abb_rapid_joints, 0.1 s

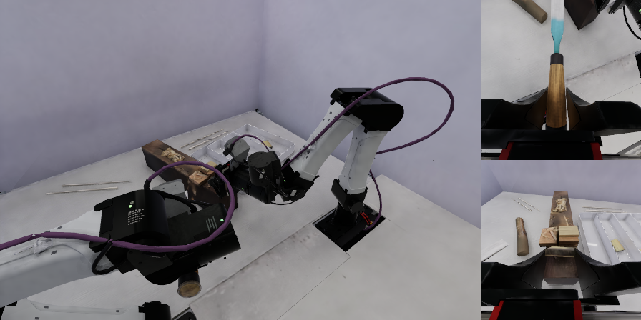R joints 68 90 31 50 55 7, 265 -18 135, 97 21 -8, 22 -98 1, 53. L joints -108 42 51 -86 -45 -83, 60 179 171, 63 -35 -69, -37 -92 13, 33. Camera -251 274 633, 65 -47 -60, -59 -81 0
T_ROB_R: MoveAbsJ [67.5,90.4,30.9,50.4,54.9,6.8], vmax, fine, tool0;
T_ROB_R: g_MoveTo 52.8;
T_ROB_L: MoveAbsJ [-108.1,42.2,51.2,-86.5,-44.9,-83.1], vmax, fine, tool0;
T_ROB_L: g_MoveTo 33.0;

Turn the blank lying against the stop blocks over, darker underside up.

T_ROB_R: MoveAbsJ [68.4,91.0,30.2,51.6,56.3,5.5], vmax, fine, tool0;
T_ROB_R: g_MoveTo 35.9;
T_ROB_L: g_MoveTo 22.0;
